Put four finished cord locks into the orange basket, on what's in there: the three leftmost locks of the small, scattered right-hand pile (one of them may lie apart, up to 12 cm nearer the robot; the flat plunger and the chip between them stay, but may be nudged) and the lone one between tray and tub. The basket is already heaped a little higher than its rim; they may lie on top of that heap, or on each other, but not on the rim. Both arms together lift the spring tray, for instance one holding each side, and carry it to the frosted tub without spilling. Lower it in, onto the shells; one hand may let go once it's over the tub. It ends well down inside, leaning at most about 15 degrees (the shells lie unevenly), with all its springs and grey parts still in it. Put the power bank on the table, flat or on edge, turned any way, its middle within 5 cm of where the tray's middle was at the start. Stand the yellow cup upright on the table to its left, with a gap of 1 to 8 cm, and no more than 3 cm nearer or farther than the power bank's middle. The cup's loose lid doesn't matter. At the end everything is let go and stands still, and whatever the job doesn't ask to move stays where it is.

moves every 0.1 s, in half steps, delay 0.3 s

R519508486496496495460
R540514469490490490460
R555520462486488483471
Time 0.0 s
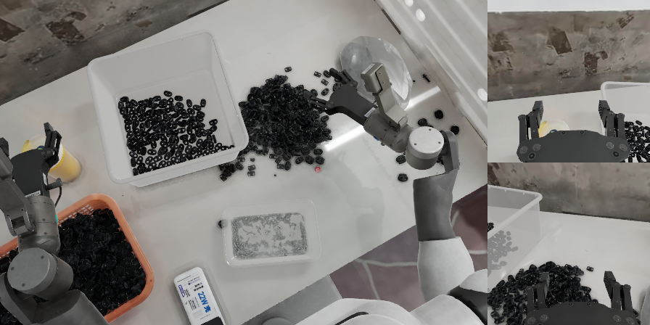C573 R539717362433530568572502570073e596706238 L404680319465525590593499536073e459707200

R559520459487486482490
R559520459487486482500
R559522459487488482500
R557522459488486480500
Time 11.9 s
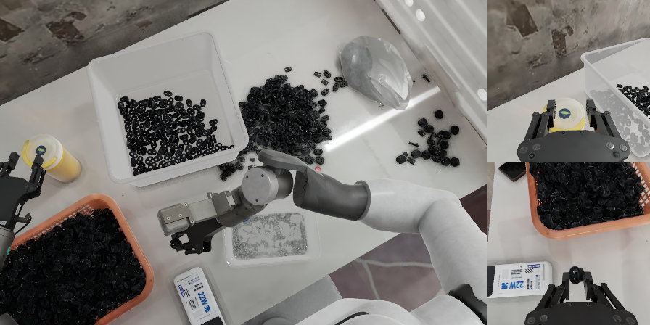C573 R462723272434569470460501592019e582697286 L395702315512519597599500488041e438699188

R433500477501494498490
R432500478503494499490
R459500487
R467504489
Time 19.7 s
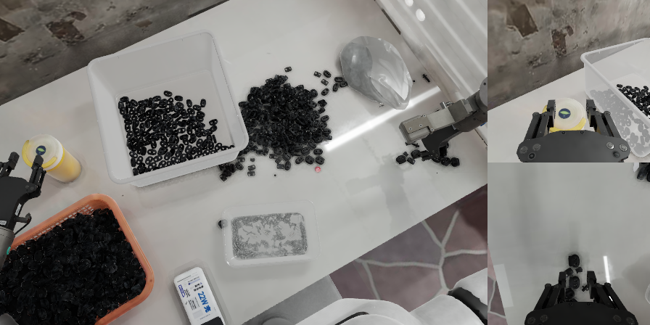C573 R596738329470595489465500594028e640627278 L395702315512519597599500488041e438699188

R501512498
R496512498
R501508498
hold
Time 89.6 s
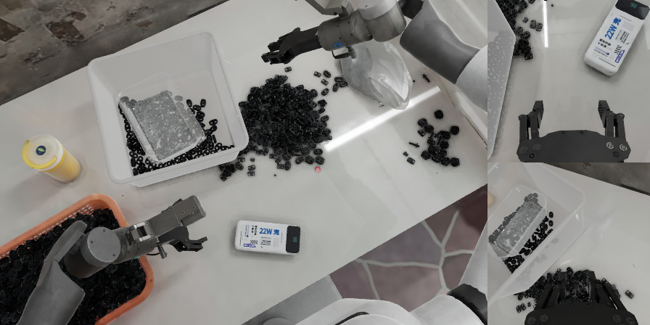C573 R511708374429569514542526587028e612644308 L473731288554577535548506412072e406653197

L424486509506468489500
L426484509509470489500
L424486509509470489500
L424488509508470490500
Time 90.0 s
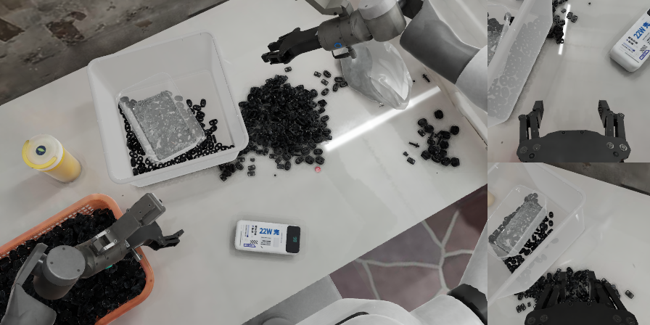C573 R511708374429569514542526587028e612644308 L459728291551570550566505425072e405651186

L423490510508472490500
L424490509508472490500e507502467
L423490508508474493500e507502472
L424492509508476493500
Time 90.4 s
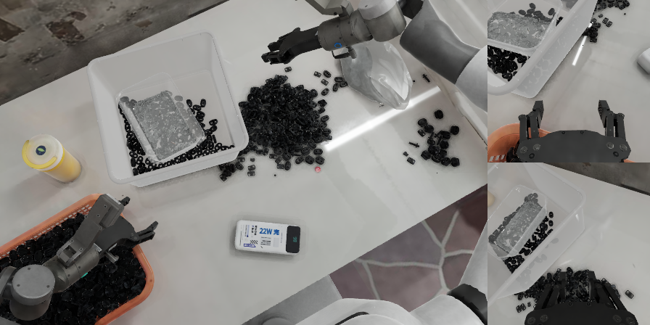C573 R511708374429569514542526587028e612644308 L444725293545563564580503441072e406649178

L424492509508476493500
L424492509507478495500
L423494508509480496500
L423494508509482496500
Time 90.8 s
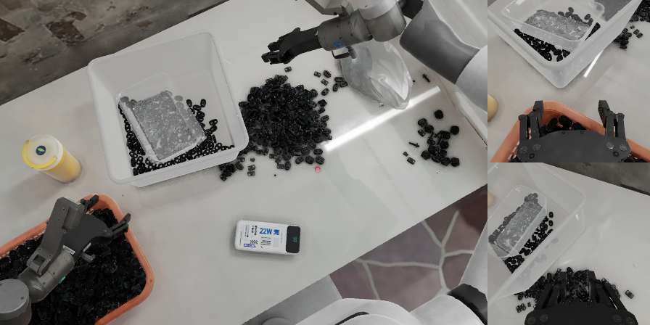C573 R511708374429569514542526587028e612644308 L429723295536556575590501456072e407649174

L424498506506482497500
L423498508508484498500
L424498509508486498500
L433500509506488497500
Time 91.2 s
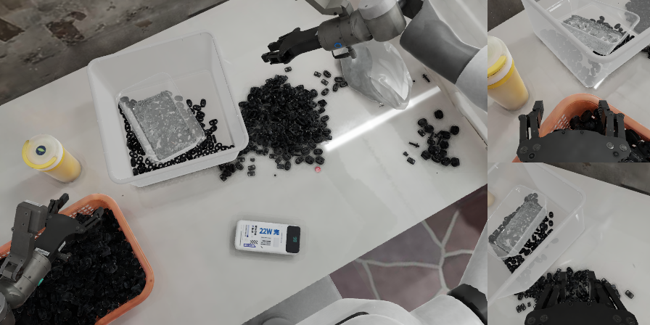C573 R511708374429569514542526587028e612644308 L414722297527551582595500468072e407649173

L444498510505490498500
L454500509504492500500
L464500507504494500500
L472500505503496499500
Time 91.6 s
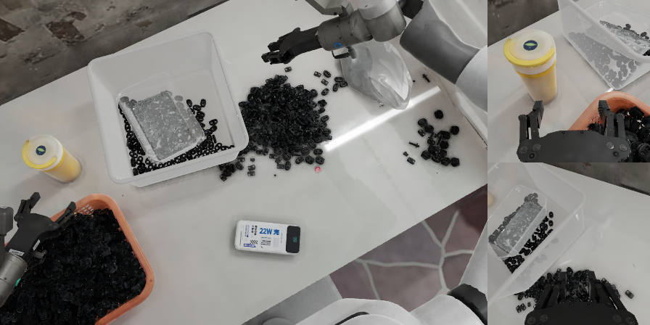C573 R511708374429569514542526587028e612644308 L401722298521546586597500477072e407650174

L477498505503496499500
L486496504
L493500508
L494502511
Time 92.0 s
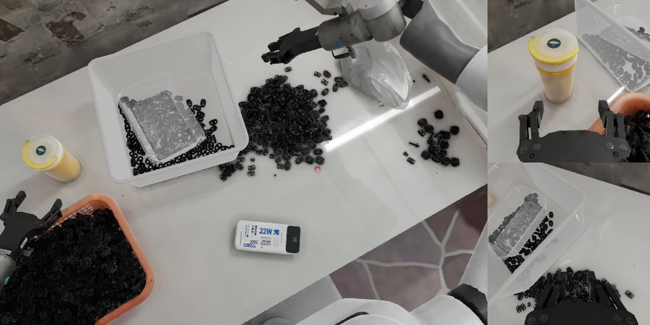C573 R511708374429569514542526587028e612644308 L394722299517545588598500480072e407652176

L494502515503498499500e502518508
L492500514e503518506
L493506512
L496504507
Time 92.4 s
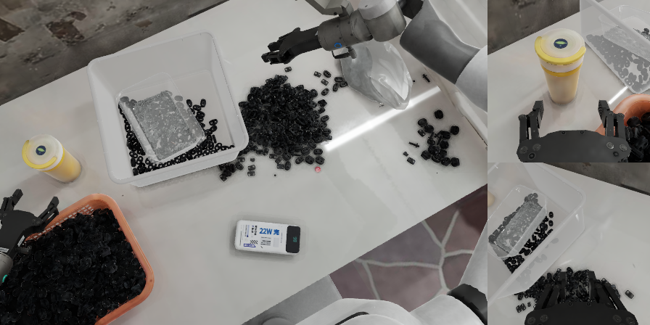C573 R511708374429569514542526587028e612644308 L393723301517544588598500481072e407653177

hold
hold
hold
hold
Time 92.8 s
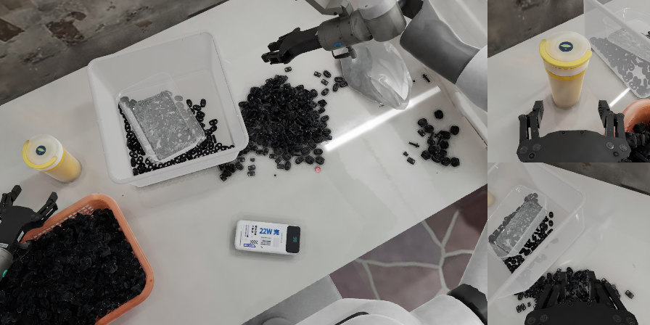C573 R511708374429569514542526587028e612644308 L392724303516543589598500482072e407656179

L501506523
L503516545
L507518558
L506520560
L506520556
L507518550
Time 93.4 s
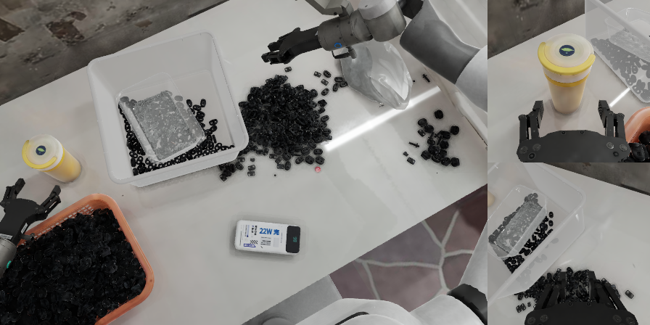C573 R511708374429569514542526587028e612644308 L393727310517544588598500482072e407659185

L503510527
L502508517
L500510516
L505508516
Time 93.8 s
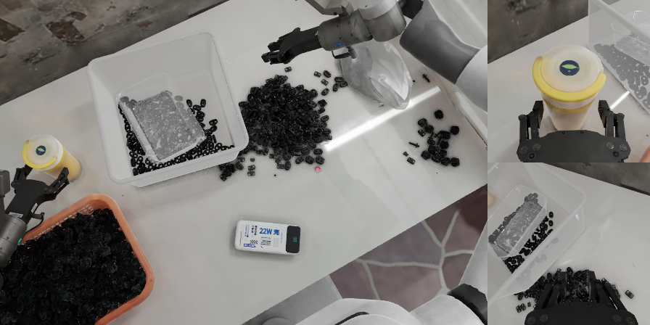C573 R511708374429569514542526587028e612644308 L394730319517543589598500482072e408663193

L502504513
L499502506500500500460
L501502503500500500460
L500502500500500500460
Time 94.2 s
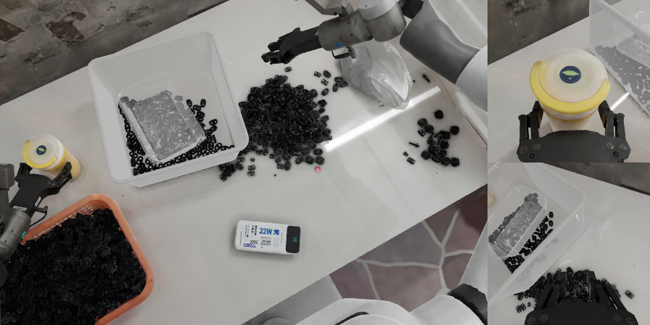C573 R511708374429569514542526587028e612644308 L394731322516543589598500482072e409665196

L501502498500500500460
L501502498500500500460
L501494498
L501486498
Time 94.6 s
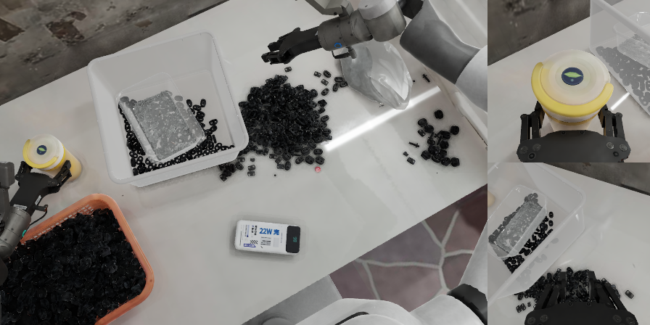C573 R511708374429569514542526587028e612644308 L394731322516543589598500482068e409665196

L500468500
L498454504
L497462505
L497480505
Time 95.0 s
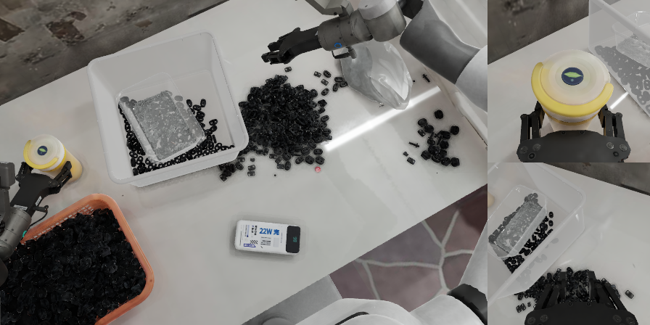C573 R511708374429569514542526587028e612644308 L395730321517544588598500482068e409664195

L498492504
L496492503
L496492503
L498492504
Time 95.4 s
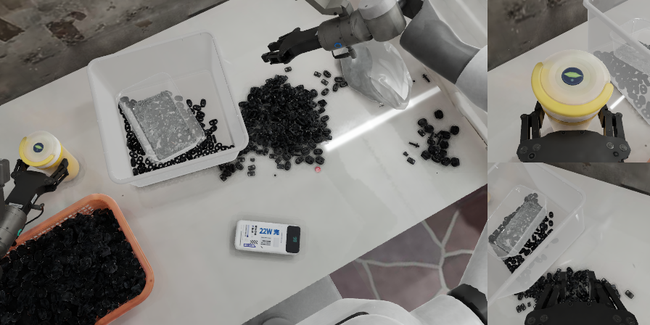C573 R511708374429569514542526587028e612644308 L395726322517544588598500482068e408662194

L499492502
L499496502
hold
hold
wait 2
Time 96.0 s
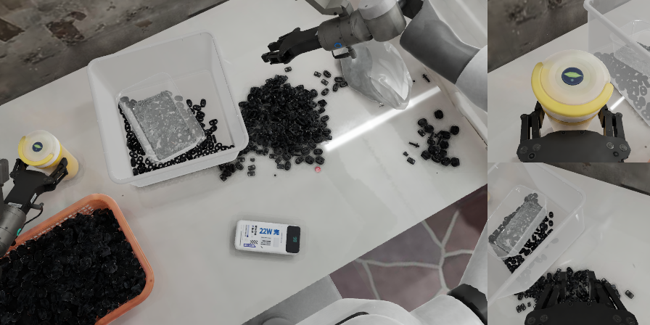C573 R511708374429569514542526587028e612644308 L395725322516543589598500482068e408661193

L505478496
L509458491500502500490
L528436470499508502490
L546428450499512502490
L560428442499514502490
L565434440499514502490
L563448448499514502490
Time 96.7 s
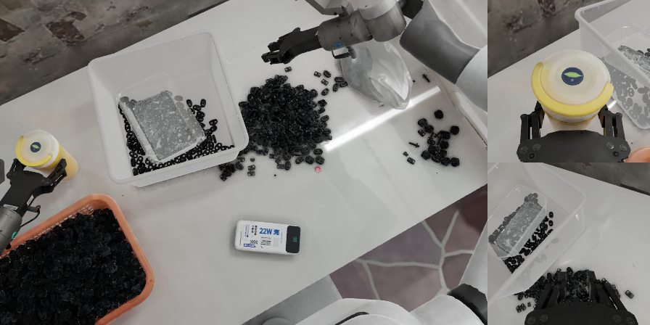C573 R511708374429569514542526587028e612644308 L400715316520544588597500477068e407656186

L557462454499512502490
L554468459499512502490
L556476460500512500490
L561484460500512500490
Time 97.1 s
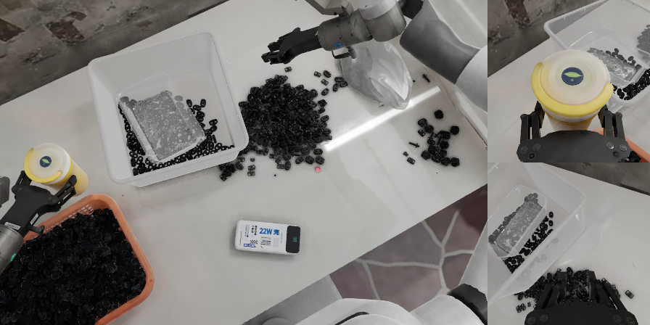C573 R511708374429569514542526587028e612644308 L412704306528545585595501468068e407648174

L563490460500512500490
L567502462498512499490
L568510464498512499490
L569514465498512499490
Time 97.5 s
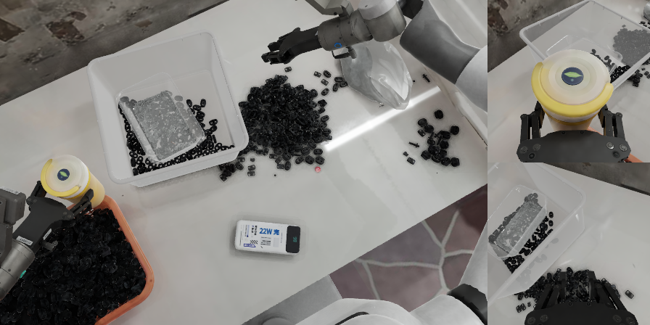C573 R511708374429569514542526587028e612644308 L424699299535544583592501461068e408644168

L567520466499512497490
L569526467499512497490
L567530466498512499490
L566532468498510499490
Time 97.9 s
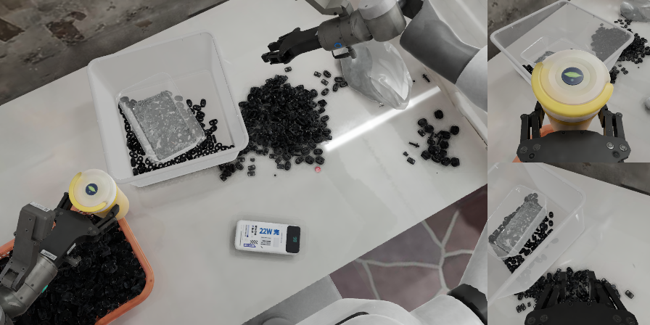C573 R511708374429569514542526587028e612644308 L437700293542543580588501453068e409642164

L566536468499508497490
L566538468499510497490
L564542467496508498490
L564542467498508499490
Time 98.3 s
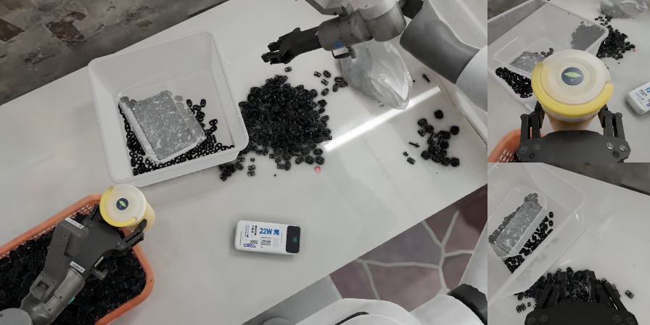C573 R511708374429569514542526587028e612644308 L450705287547542577585501448068e409643164

L565542465499508497490
L561544465497506496490
L561546465
L558546466498504499490
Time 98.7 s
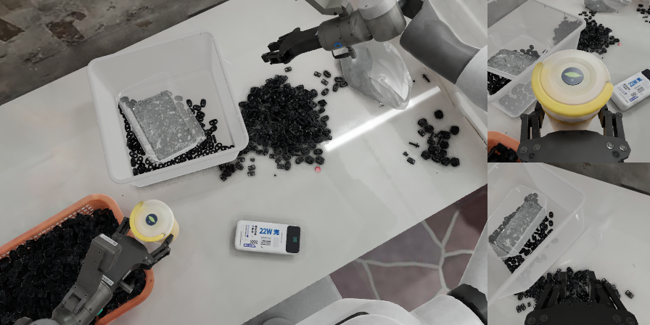C573 R511708374429569514542526587028e612644308 L461712282551542575582501443068e409644164

L539530476
L529530480
L528532483499502502490
L530538478
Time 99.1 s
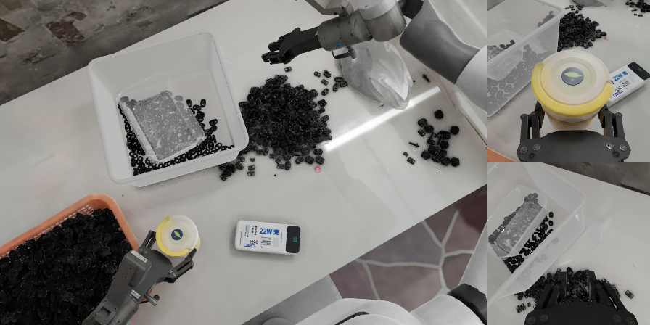C573 R511708374429569514542526587028e612644308 L470720276553542573581500441068e409647166

L521530482e505522498
L518526485e505520496
L514522487
L512518491
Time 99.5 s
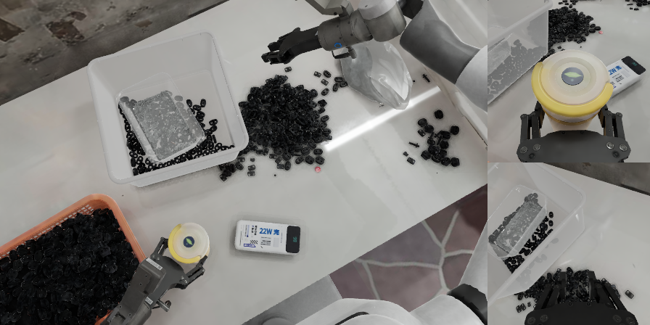C573 R511708374429569514542526587028e612644308 L475725274553542573580501441068e409650167

L508516493
L506518494
L505520496
L505516496
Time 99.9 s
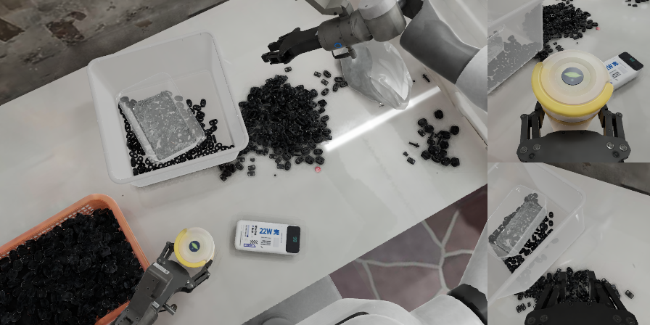C573 R511708374429569514542526587028e612644308 L477728273553542573581501441068e410653167

L504510493498502499514
L504508493498502499506
L503506495498502499505
L503506495
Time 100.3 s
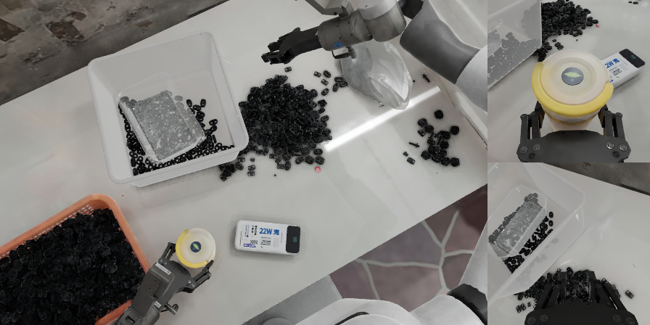C573 R511708374429569514542526587028e612644308 L477730273554543573580501441068e410654167

L502506496
L502504496
L502504496
L502504496
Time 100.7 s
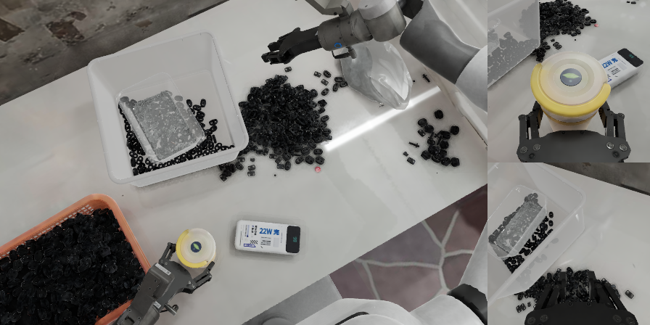C573 R511708374429569514542526587028e612644308 L477731272554543572580500440072e410654167

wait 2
L497500494
L494496490
L486490481
L481484473
L464464453
L454446438
L458446447
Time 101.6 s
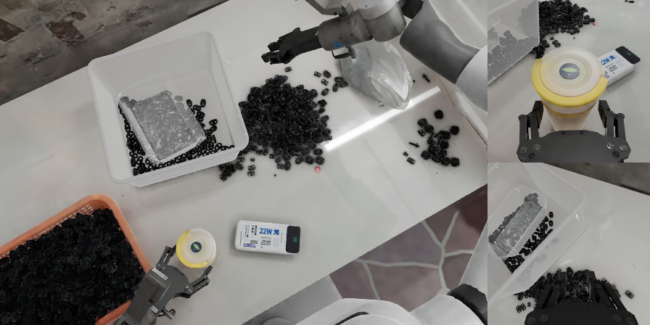C573 R511708374429569514542526587028e612644308 L475729269554543572580500440072e410649164

L471452466
L487470486
L494486499
L499494502
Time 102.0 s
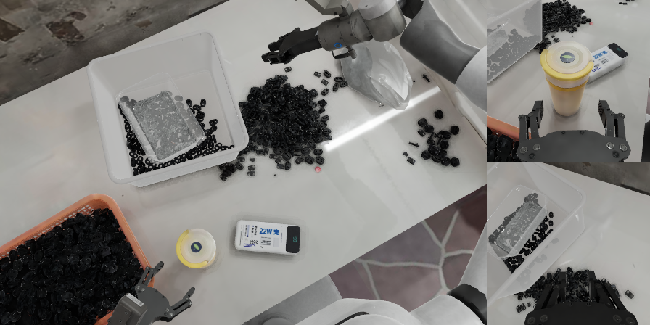C573 R511708374429569514542526587028e612644308 L468720258555543572580499440072e412637157

L498496504
L498496504
L498496504
L499496502
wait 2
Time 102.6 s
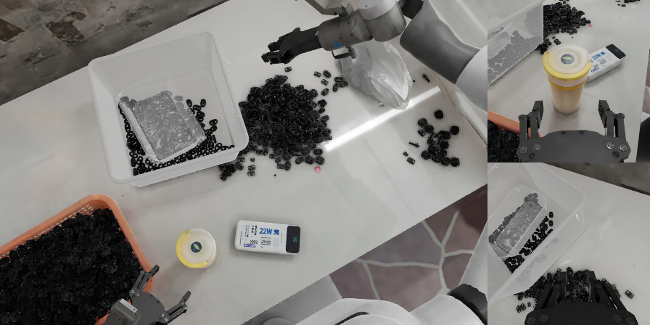C573 R511708374429569514542526587028e612644308 L467718258554543572580500440072e413634155

hold
hold
hold
hold
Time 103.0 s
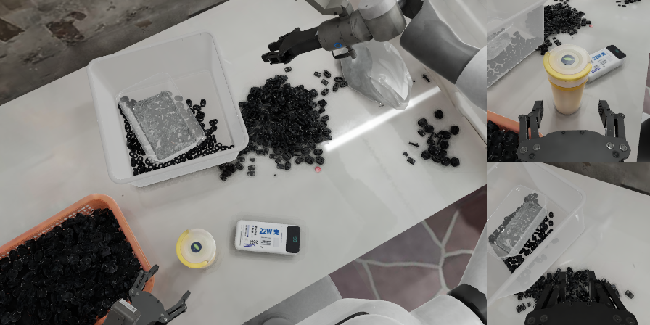C573 R511708374429569514542526587028e612644308 L467718258554543572580500440072e413633155

hold
hold
hold
hold
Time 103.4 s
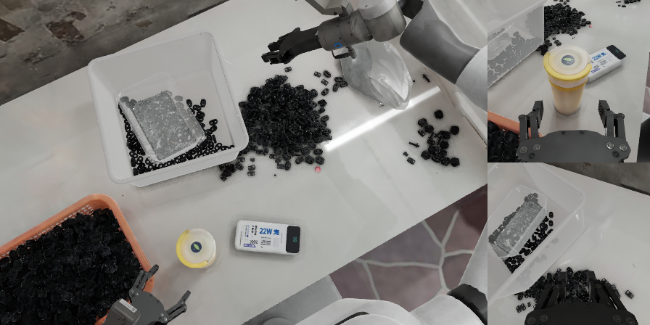C573 R511708374429569514542526587028e612644308 L467718258554543572580500440072e413633155

hold
hold
hold
hold
